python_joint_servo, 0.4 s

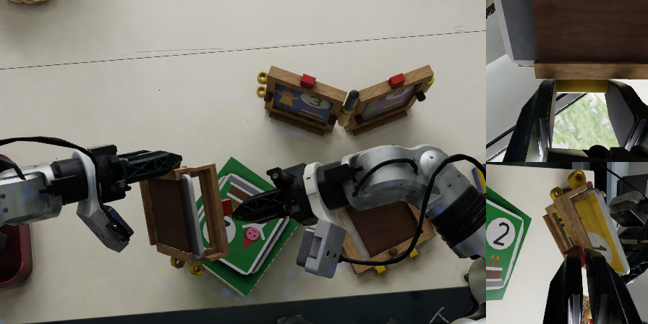R joints -72 -60 54 1 8 -52 46, 233 6 217, -13 88 -46, 2 47 88, 4. L joints -63 77 -40 14 48 -67 13, 305 94 214, 29 -86 -41, 29 49 -82, 37. Camera 85 14 946, 28 -2 -96, -6 -100 0
right.servo_j([-1.250, -1.039, 0.946, 0.011, 0.144, -0.908, 0.794])
right.gripper.move(0.004)
left.servo_j([-1.103, 1.342, -0.691, 0.240, 0.843, -1.174, 0.225])
left.gripper.move(0.037)

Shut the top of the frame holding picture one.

right.servo_j([-0.861, -1.200, 0.707, -0.151, -0.020, -0.839, 0.310])
right.gripper.move(0.000)
left.servo_j([-0.743, 1.556, -0.706, 0.003, 0.319, -0.902, 0.243])
left.gripper.move(0.000)
